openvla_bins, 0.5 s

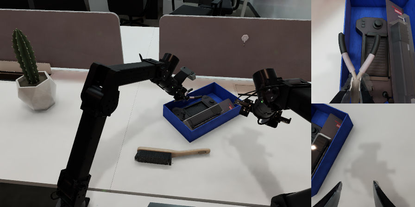R 347 51 769, 15 33 93, 88 39 -28, 49. L 114 -29 951, 53 39 76, 55 53 -65, 13. Camera 698, 0 -76 -65

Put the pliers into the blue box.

147 136 113 136 130 110 146 149 151 136 129 129 129 0
